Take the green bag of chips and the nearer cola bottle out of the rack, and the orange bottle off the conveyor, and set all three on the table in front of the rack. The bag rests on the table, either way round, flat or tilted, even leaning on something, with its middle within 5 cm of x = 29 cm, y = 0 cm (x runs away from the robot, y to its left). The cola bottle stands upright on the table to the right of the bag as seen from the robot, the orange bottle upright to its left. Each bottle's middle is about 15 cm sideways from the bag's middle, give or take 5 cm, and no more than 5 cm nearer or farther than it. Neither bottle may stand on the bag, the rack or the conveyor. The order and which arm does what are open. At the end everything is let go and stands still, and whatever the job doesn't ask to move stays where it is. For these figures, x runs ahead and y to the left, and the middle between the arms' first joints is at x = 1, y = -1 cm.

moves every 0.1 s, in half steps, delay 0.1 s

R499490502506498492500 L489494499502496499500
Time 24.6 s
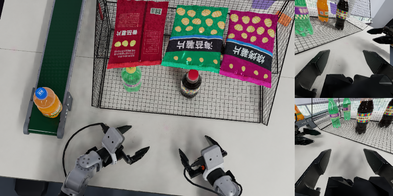C572 R532818320454535582589509546082e552808239 L496821325580531552559476423082e441811261

R498480507513498486500 L479488500504494499500
R495466510522496475492 L461474501510488497500
R496456514527496470492 L452464501513486496500
R494452514529494465491 L442456500515482496500
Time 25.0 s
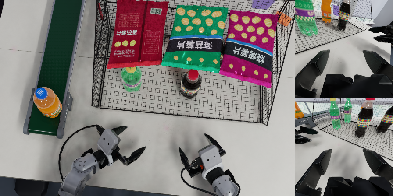C572 R532815321456533584588497547077e552808239 L492819325577530556563477426082e440810258

R494452514529496463495 L440452501516482498500
R494452514529496463493 L436452502516480498500
R494452514529498463495 L436452502516480498500
R496454516529498463492 L436454502518480497500
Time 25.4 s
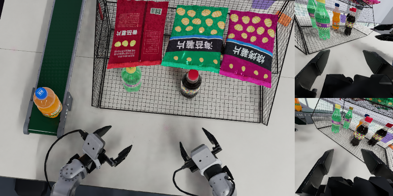C572 R531807323460527587583471548067e555806241 L482813324571524566570482431082e437809252

R495454518526500461495 L436454502518480497500
R495454520526500461493 L435454500516480499500
R497456520526502461495 L433456498516480499500
R500462521524502462493 L433458498515480500500
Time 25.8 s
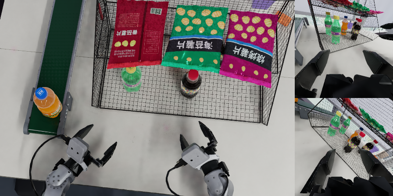C572 R529799327464522591573446542059e558804244 L471806325562517576578487439082e436807246

R498460523524502462495 L431460499515480500500
R497458526524504460494 L429462499513482501500
R499460527524506460500 L429466499513482501500
R502464529524508460494 L425470501511480501500
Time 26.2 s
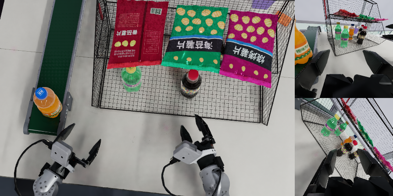C572 R528792331468516593557425533051e560800250 L460799325554511584584492447082e435806243

R502464530522508460495 L425474501511480501500
R505464534521508459494 L423476501508482500500
R505464534521510459500 L421478500508482500500
R507468533519510459494 L423482499507484502500
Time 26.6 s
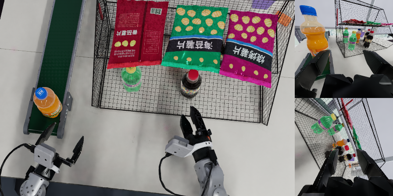C572 R526785335472511595538410521044e561796256 L448795325544505589590495456082e435805241

R507470531519510463500 L431482499505486503500
R510474526515510471500 L446486501505488503500
R509476523512510476500 L454488501502490501500
R510476520512510478500 L460490499502490501500
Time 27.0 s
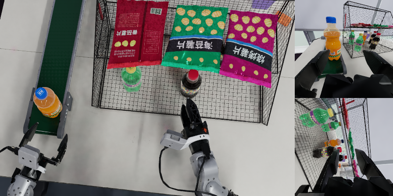C572 R525781340476507597520403512039e561792262 L438793325538503593593497463082e433803241

R510476520511508480500 L464490498502492501500
R511478518510508485500 L470490498502494501500
R511478516509506487500 L475492499
R510478514509506487494 L477492500502496501500
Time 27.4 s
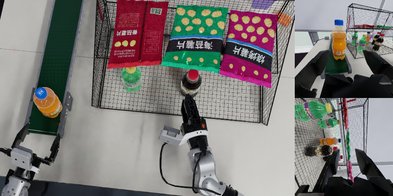C572 R525779342479506598509401508039e561789264 L433792325534502594594498466082e433803241

R508476514511506487494 L477492498
R510476514511508487500 L477492498502494501500
R510478514509508489500 L479492500
R509480510507506494500 L485492500
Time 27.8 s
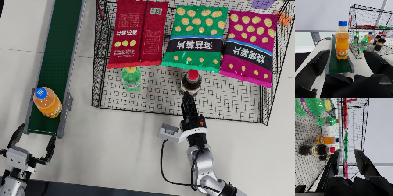C572 R524778344480504598502400504034e561788266 L430791325532501595595498468082e432803241

R510482507505504496500 L489494499
R510482505506504498500 L493494498
R512482505506504500500 L493494498
R512482505506504500500 L494494500
R512482505506504500500 L494496500
R512482505506506500500 L494496500
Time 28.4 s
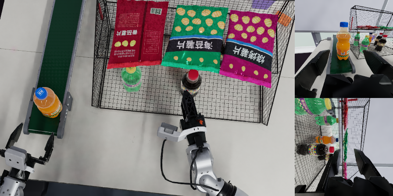C572 R524777344480504598500400504034e561787267 L429791325531501595595498469082e432803241

R512484505506506500500 L494496500
R512484505506506500500 L494496500
R510484505506504500500 L493496498
R510484505504504501500 L493496498
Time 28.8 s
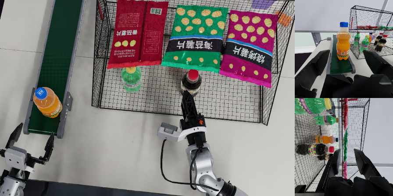C572 R524777344481504598499400504034e561787267 L429791325531500595595498469082e432803241

R512484505504504501500 L494496500
R511484503504504501500 L494496500
R509482504504504501500 L494496500
R509482504504504501500 L493496498
R512482505504504501500 L495496497
R510482505506504500500 L495498497
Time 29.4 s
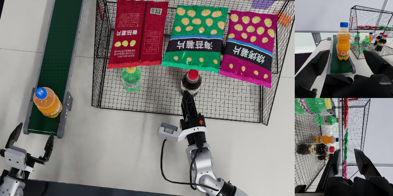C572 R524778344481504598499400504034e561787267 L429791325531500595595498469082e432803242

R509482504506504500500 L496498499
R512482505506504500500 L496498499
R510482505506504500500 L496498499
R510482505506504500500 L496498499
R512482505504504501500 L496498499
R511482503506504500500 L497498497
R511482503506504500500 L498500499
R511482503506504500500
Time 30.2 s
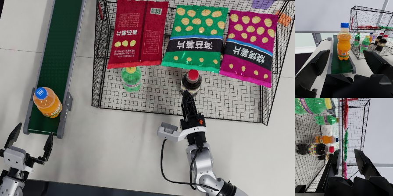C572 R524778344481504598499400504034e561787267 L429790325531501595595499469082e432802241

R512482505504504501500
R512482505504504501500
R509484504504504501500
R509486504
R509486504
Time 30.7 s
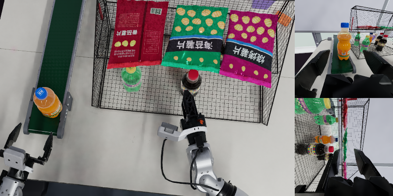C572 R525777345481503598500400503034e561787267 L429790325531501595595499469082e431803242

R520486527 L507510525498500501500
R531486551 L512520551496498501500
R541486571 L518528572495498504500
R542490575 L520534576490498503500
R532490553 L514526550492498502500
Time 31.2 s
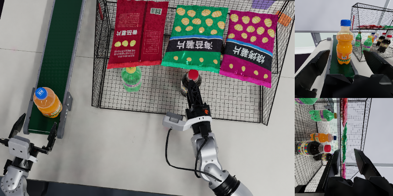C572 R529776353482503598498400502034e560785269 L431792334531501595595499469082e431804248

R525492545 L513522544492498502500
R516488543 L516516548
R516486548 L518512557
R516490548 L518512555
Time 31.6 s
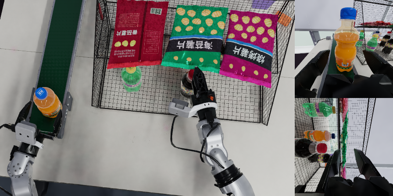C572 R532776361482503598499400502034e557782273 L433795343530503595595498470082e431804256

R513492532 L512510534
R506492515 L507506517
R505490505502502501466 L505502503501500502460
R503490503501502502466 L505498503502500501460
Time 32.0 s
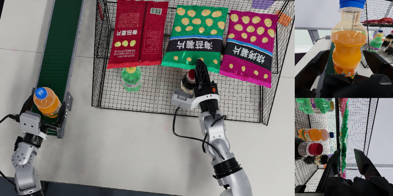C572 R533776365482502598499400502027e554781276 L435797348530505595595498470076e431804261

R503490503502502501480 L505496503502502501460
R503488503502500501489 L505496503502502501460
R501488502502500501490 L505498503501502502460
R502488501502502501490 L505498503501500502460
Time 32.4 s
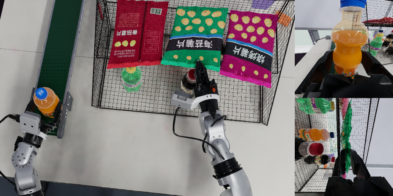C572 R533777365482503598498400502010e554781276 L435797348530505595595498470060e431804261

R503488503 L505498503
R502472499 L506478500
R501456496 L506460500
R498452480 L517450493
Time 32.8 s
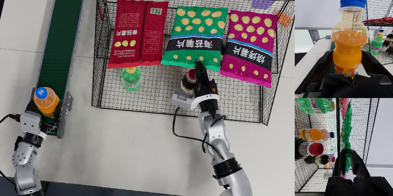C572 R533776365482504598498400503010e555780276 L435797348529507595596498471060e431804261

R499452469507502504491 L524444489508502500490
R498458465510500505491 L528448488508502500490
R498466471507500504491 L524456491508502500490
R500468477509502504491 L523464491506502500490
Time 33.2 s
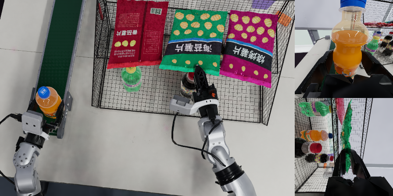C572 R532773360481503598499400503010e558781274 L438791347529508595596498471060e430803261

R501472483509502502491 L521470492506502500490
R504474484507504502491 L519474493506502500490
R507474488506504500491 L519474493508502500490
R506476486507504502491 L519476493508502500490
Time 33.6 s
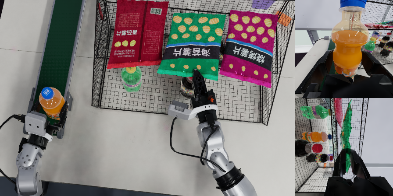C572 R531771357481501598500400501010e559782272 L440789345530508595595498470060e430803261

R507476488507504502491 L518478491506500500490
R508478491507504502491 L513480494506500500490
R510478497506504500491 L510482497506502500490
R511480501506504500491 L504482501506502500490
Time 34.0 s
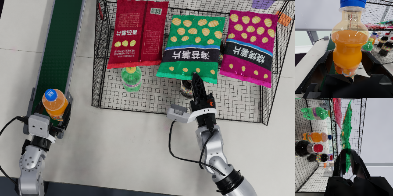C572 R530771355481501598500400501010e560782271 L443788344530508595595498470060e430804260

R511480501506502500491 L504484501506500498490
R511480501506502500491 L502484501506500498490
R511482501504502501491 L504482501508500500490
R511482501505504503491 L504482501508502500490
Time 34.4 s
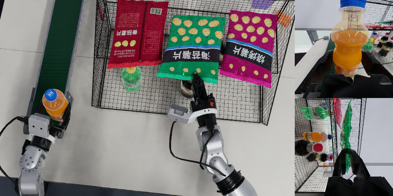C572 R530770354481500598500400500009e560782271 L443788344530509595596498471060e430804260

R511482503505504503491 L504482501508502500490
R509482502505504503491 L504482501508500500490
R507482502 L502482501506500500490
R507482502 L502482501506500500490
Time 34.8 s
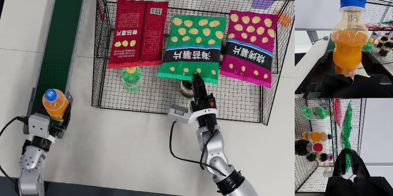C572 R531770354481500598500400500009e560782271 L443788344530508595595498470060e430804260

R507482502 L504482501506502500490
R505482503 L504480501508502500490
R505482503 L504480501508502500490
R507482502 L502480501508500500490
R507482502 L502480501508500500490
R507482502 L502480501508500500490
R507482502 L504482501508502500490
R507482502 L504480501508502500490
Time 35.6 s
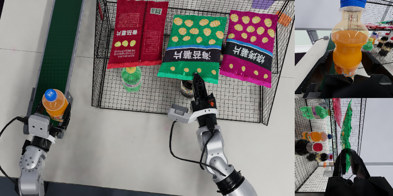C572 R531770354482500598500400500009e560782271 L443788344530508595596498471060e430804260

R504484501 L504484501506502500490
R502488501 L502486501
R502492501 L502486501
R500492500 L502486501
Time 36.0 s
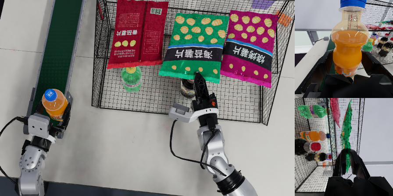C572 R532769355483499598501400499009e560782271 L442788344530507595596498470060e430804260

R500494500 L502488501
R500494500 L504488501
R498494501 L502490501
R498494501 L502490501
R496502472508496498491 L517492495
R492512444513492496491 L532494489504504501490
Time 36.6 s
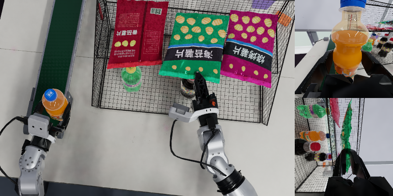C572 R532769354483499598501400499009e560783270 L443787344530507595595498470060e431804260

R491508448512492497491 L532496489504506501490
R488502445516492498491 L536502488502508499490
R490506436518490497491 L542502486502506499490
R492518421518490497491 L553502481502508499490
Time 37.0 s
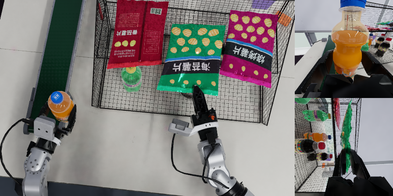C572 R531772345478493597499400492009e564786263 L448787342532505595595499468060e432805259

R488502445516492498491 L541502484500506500490
R485500442516490499491 L541504484500508500490
R490510434516490499491 L545508483500508500490
R490522420516488498491 L556510478499510498490
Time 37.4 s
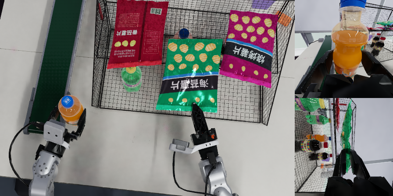C572 R530775334474485595499401484009e567790254 L454787339535505593594499465060e433806258

R485506442516490498491 L541506484500506500490
R484510442512490499491 L537510485502506499490
R484522436510490499491 L539518485502508499490
R482536424508488500491 L548524480502510499490
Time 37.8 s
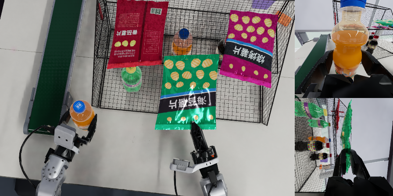C572 R529778324469478592499403476009e569791244 L461789336539506592592498461060e435808256

R482522445506490500491 L540512487502508501490
R477530450498490501492 L536516488504508501490e501500483
R476544446492490500492 L535524486504508501490e502500477
R474562437485488500492 L541534484504510499490
